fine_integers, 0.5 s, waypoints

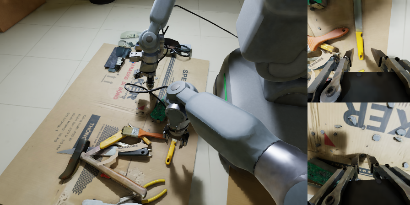R 366 -74 13, -2 8 -100, 17 -98 -8, 22. L 212 229 61, -1 0 -100, -97 23 1, 47. Camera 238 538 729, 11 -60 -79, -98 -18 0
36559,-7434,1313,-30463,-2674,182,2227,21179,22939,6143,19456,-24646,-100,4715

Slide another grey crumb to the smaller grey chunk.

36300,-7273,983,-31293,-2756,106,963,21189,22944,6149,19457,-24640,-98,4618
